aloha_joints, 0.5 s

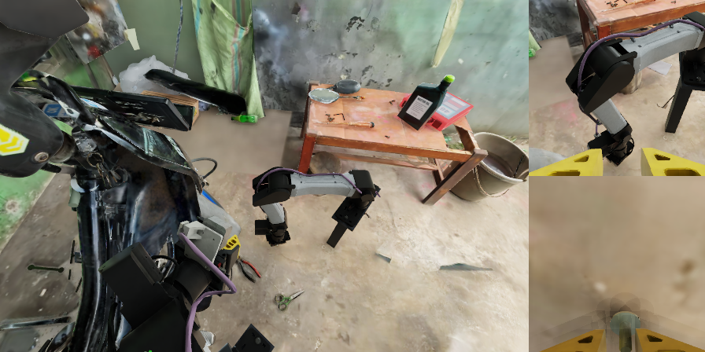R joints 42 178 70 19 0 77, 200 -128 26, 1 1 -100, -57 -82 -1, 14. L joints -10 48 60 -62 60 45, 143 138 691, 16 -91 -38, -98 -18 1, 18. Camera -28 231 1151, 38 -45 -81, -76 -64 0
[-0.181, 0.836, 1.045, -1.077, 1.047, 0.789, 0.19, 0.729, 3.100, 1.218, 0.323, -0.005, 1.342, 0.14]

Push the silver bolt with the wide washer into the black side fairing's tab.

[-0.181, 0.836, 1.045, -1.077, 1.047, 0.789, 0.19, 0.725, 3.136, 1.252, 0.314, -0.010, 1.342, 0.13]
